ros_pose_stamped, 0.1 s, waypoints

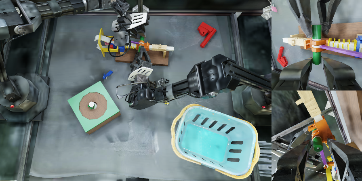R 181 -5 90, 100 -9 1, 5 43 -90, 30. L 242 -9 97, -10 -46 -88, 10 88 -47, 16. Camera -248 -5 862, 32 2 -95, 2 -100 -2
right_pose: {position: {x: 0.1812, y: -0.0051, z: 0.0896}, orientation: {x: -0.349, y: 0.611, z: -0.407, w: 0.582}}
right_gripper: {position: 0.0304}
left_pose: {position: {x: 0.2416, y: -0.0090, z: 0.0970}, orientation: {x: -0.063, y: -0.968, z: 0.242, w: 0.038}}
left_gripper: {position: 0.0156}

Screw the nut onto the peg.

right_pose: {position: {x: 0.1796, y: -0.0049, z: 0.0939}, orientation: {x: -0.397, y: 0.578, z: -0.455, w: 0.549}}
right_gripper: {position: 0.0308}
left_pose: {position: {x: 0.2421, y: -0.0084, z: 0.0972}, orientation: {x: -0.066, y: -0.968, z: 0.241, w: 0.036}}
left_gripper: {position: 0.0000}
